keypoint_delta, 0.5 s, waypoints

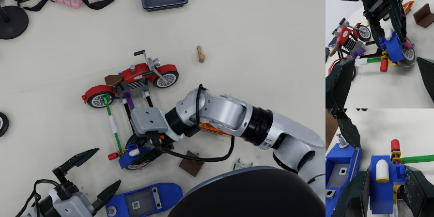R -59 623 133, -76 49 -43, -37 21 90, 34. L -109 604 100, 72 20 66, 49 53 -69, 74. Camera 684, 0 94 34, 100 0 0

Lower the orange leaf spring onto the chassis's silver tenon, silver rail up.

R500500500504497490496502510 L500501499502501497497497503
